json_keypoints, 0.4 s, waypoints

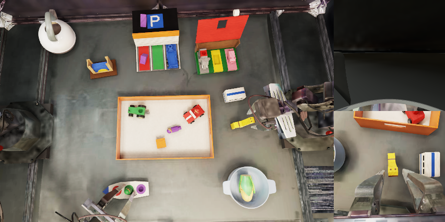R 0 -274 75, -8 49 -87, 99 16 -1, 37. L -200 120 33, 74 -62 -27, 64 76 0, 31. Camera -108 -17 725, 22 1 -98, -4 -100 -2
{"right": {"points": [9.8, -333.0, 179.3, -28.4, -278.2, 75.7, 27.8, -269.3, 75.3]}, "left": {"points": [-288.2, 194.8, 65.2, -183.5, 139.6, 32.8, -216.2, 100.9, 32.8]}}

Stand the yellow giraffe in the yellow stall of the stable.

{"right": {"points": [6.8, -321.5, 161.8, -31.3, -267.1, 58.1, 23.8, -257.6, 57.9]}, "left": {"points": [-288.3, 194.7, 65.5, -183.5, 139.7, 33.0, -216.5, 100.5, 33.1]}}
